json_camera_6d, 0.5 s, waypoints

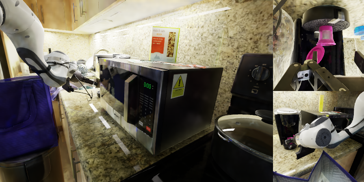R -293 -55 918, 63 27 72, -68 -24 69, 68. Camera 328, 5 -96 -28
{"arm": {"position": [-0.293, -0.055, 0.918], "rotation": [-0.361, 0.932, -0.034, -0.683, -0.239, 0.690], "gripper": 0.068}}

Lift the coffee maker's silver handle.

{"arm": {"position": [-0.308, -0.144, 0.860], "rotation": [-0.268, 0.958, 0.102, -0.585, -0.246, 0.772], "gripper": 0.025}}
